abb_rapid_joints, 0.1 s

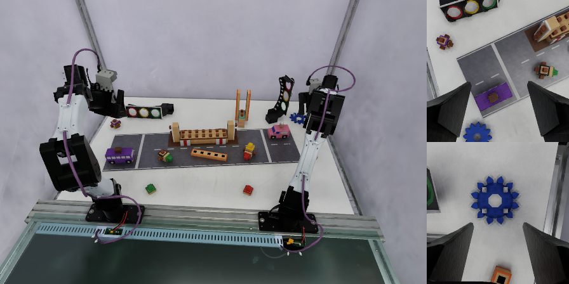R joints -22 129 104 -19 -23 -21, 559 -471 79, 76 12 -64, 15 -99 0, 70. L joints 21 62 66 -45 31 26, 296 340 250, 78 -25 -57, -32 -95 -2, 80. Camera -459 -83 819, 72 5 -69, 6 -100 -1
T_ROB_R: MoveAbsJ [-22.1,129.2,103.7,-18.5,-23.1,-20.8], vmax, fine, tool0;
T_ROB_R: g_MoveTo 70.2;
T_ROB_L: MoveAbsJ [20.9,62.3,65.9,-45.1,31.0,25.7], vmax, fine, tool0;
T_ROB_L: g_MoveTo 79.9;

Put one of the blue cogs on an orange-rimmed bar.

T_ROB_R: MoveAbsJ [-21.7,129.3,103.5,-18.3,-23.2,-20.8], vmax, fine, tool0;
T_ROB_R: g_MoveTo 70.4;
T_ROB_L: MoveAbsJ [21.2,62.4,65.5,-47.1,27.6,24.5], vmax, fine, tool0;
T_ROB_L: g_MoveTo 80.0;
